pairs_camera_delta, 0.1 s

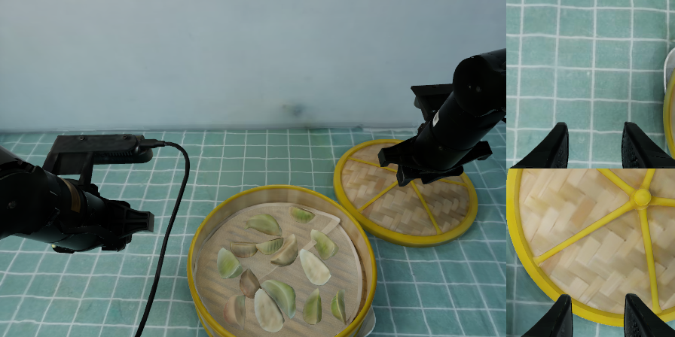R 245 11 548, 2 46 89, 100 -6 1, 29. L -178 81 450, 3 33 94, 100 -2 -3, 28. Camera 538, -3 -69 -72

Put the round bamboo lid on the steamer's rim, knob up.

R: position x=+19 y=-12 z=+28 rotation rx=-1.4 ry=-0.9 rz=-1.0 grip=+1 | L: position x=+0 y=+0 z=+0 rotation rx=+0.1 ry=+0.1 rz=+0.2 grip=+1
